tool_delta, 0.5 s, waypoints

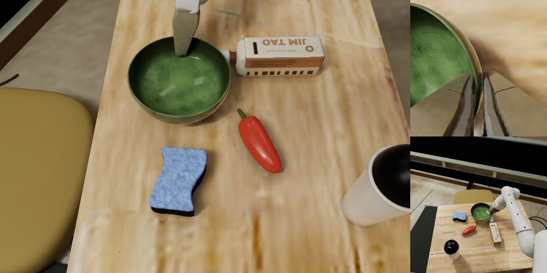R -48 516 474, -20 92 -33, 2 34 94, 11. Camera 559, 0 88 47, 100 0 0

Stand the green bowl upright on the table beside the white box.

R491466474503497479489
